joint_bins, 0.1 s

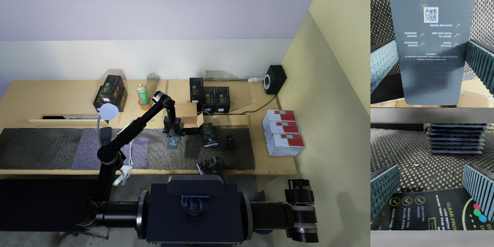R joints -78 57 -95 116 -65 -70, 412 -111 20, 91 20 -37, 21 -98 1, 70. L joints -1 93 -37 89 -91 -29, 509 114 146, 0 0 -100, 19 98 0, 73. Camera -106 18 1300, 53 2 -85, 1 -100 -2

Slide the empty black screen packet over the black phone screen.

126 131 131 127 123 129 212 128 128 128 128 128 128 209
